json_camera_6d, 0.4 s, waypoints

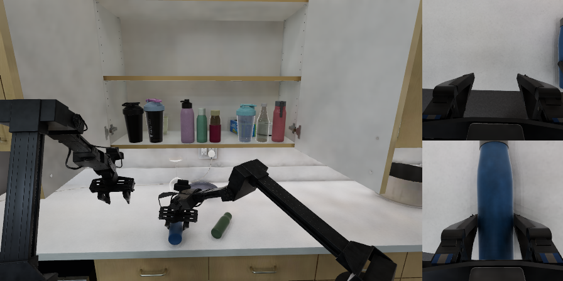R -147 367 939, -20 72 67, 98 13 14, 52. L -356 235 865, -1 73 68, 100 -2 3, 68. Camera 627, 0 -97 -25
{"right": {"position": [-0.147, 0.367, 0.939], "rotation": [-0.012, -0.683, 0.730, 0.981, 0.135, 0.142], "gripper": 0.052}, "left": {"position": [-0.356, 0.235, 0.865], "rotation": [-0.039, -0.680, 0.733, 0.999, -0.019, 0.035], "gripper": 0.068}}

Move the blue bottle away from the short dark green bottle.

{"right": {"position": [-0.147, 0.372, 0.940], "rotation": [-0.005, -0.682, 0.731, 0.980, 0.141, 0.138], "gripper": 0.035}, "left": {"position": [-0.356, 0.235, 0.865], "rotation": [-0.039, -0.679, 0.733, 0.999, -0.019, 0.035], "gripper": 0.068}}
